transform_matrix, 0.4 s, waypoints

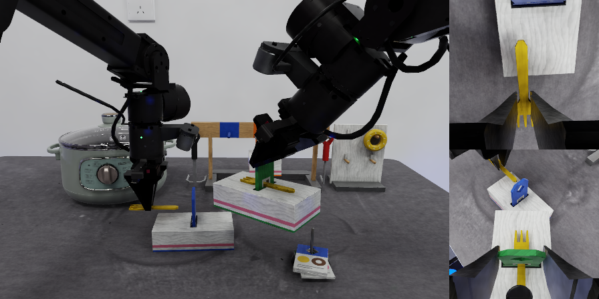R 225 -60 180, 44 52 -74, 77 -64 1, 40. L 323 138 70, -1 2 -100, -100 -4 1, 12. Camera -224 -15 309, 97 3 -25, 3 -100 0
right matrix: 0.467 0.769 0.438 0.225 0.571 -0.640 0.515 -0.060 0.676 0.009 -0.737 0.180; gripper: 0.040
left matrix: 0.035 -0.999 -0.007 0.323 -0.999 -0.035 0.022 0.138 -0.023 0.007 -1.000 0.070; gripper: 0.012

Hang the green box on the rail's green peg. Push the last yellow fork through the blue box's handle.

right matrix: 0.613 0.513 0.601 0.264 0.368 -0.858 0.357 -0.108 0.699 0.002 -0.715 0.180; gripper: 0.000
left matrix: 0.061 -0.998 -0.007 0.308 -0.998 -0.061 0.022 0.129 -0.022 0.006 -1.000 0.058; gripper: 0.000
